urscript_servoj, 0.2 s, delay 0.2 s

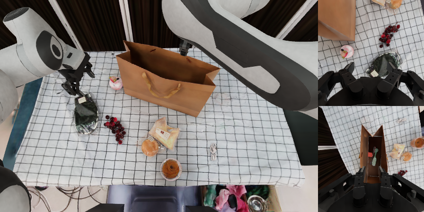R joints -37 23 65 -88 -23 100 91, 614 -74 399, 6 -2 -100, -96 28 -6, 34. L joints -2 17 12 -113 -18 120 81, 571 301 186, -9 -22 -97, -96 28 3, 85. Camera 234 11 840, 37 -1 -93, 3 -100 3
servoj([-0.6455, 0.3934, 1.1359, -1.5443, -0.3998, 1.7540, 1.5857]) # right
rq_move(154) # right
servoj([-0.0376, 0.2920, 0.2128, -1.9665, -0.3072, 2.1007, 1.4093]) # left
rq_move(0) # left

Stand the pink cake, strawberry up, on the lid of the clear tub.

servoj([-0.6412, 0.3940, 1.1358, -1.5408, -0.4091, 1.7510, 1.5890]) # right
servoj([0.0076, 0.5558, 0.1558, -1.6510, -0.3958, 1.9995, 1.5044]) # left
